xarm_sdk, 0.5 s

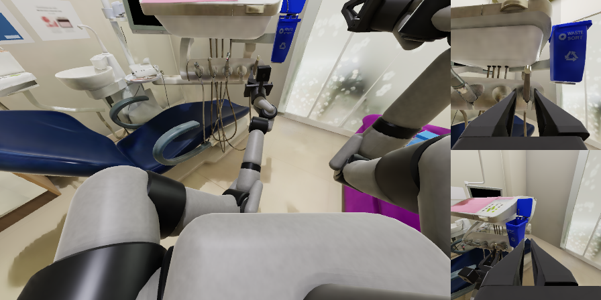R 533 -249 1040, 97 25 8, 25 -97 0, 11. L 645 -68 872, 84 3 54, 0 -100 6, 31. Base. Camera 65 59 1017, 70 -1 -72, -1 -100 0
right.set_servo_cartesian([532.7, -249.4, 1039.6, -0.2, -85.4, -165.5])
right.set_gripper_position(104)
left.set_servo_cartesian([645.4, -67.9, 872.2, 6.6, -57.3, 174.2])
left.set_gripper_position(294)
base.move(0.0, 0.0, 0.0)

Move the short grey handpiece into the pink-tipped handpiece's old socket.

right.set_servo_cartesian([532.8, -249.3, 1039.7, -0.4, -85.4, -165.3])
right.set_gripper_position(115)
left.set_servo_cartesian([650.9, -70.4, 875.6, 5.6, -57.4, 174.6])
left.set_gripper_position(304)
base.move(-0.1, 0.0, 0.0)
